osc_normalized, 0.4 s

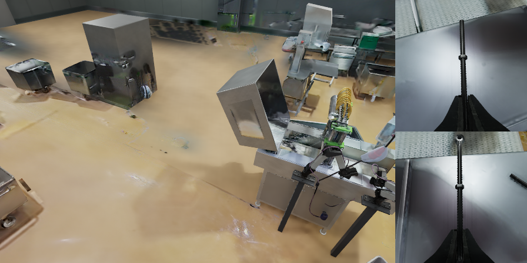R 214 -281 210, 69 -3 -72, -4 -100 0, 5. L 205 -43 205, 75 -22 -62, -29 -96 -1, 5. Camera -1798 515 1912, 68 38 -62, 49 -87 0

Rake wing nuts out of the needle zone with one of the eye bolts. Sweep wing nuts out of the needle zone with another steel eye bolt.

[0.284, 0.163, 0.154, 0.046, 0.079, 0.160, 1.00, -0.138, 0.302, 0.081, 0.276, 0.212, -0.503, 1.00]
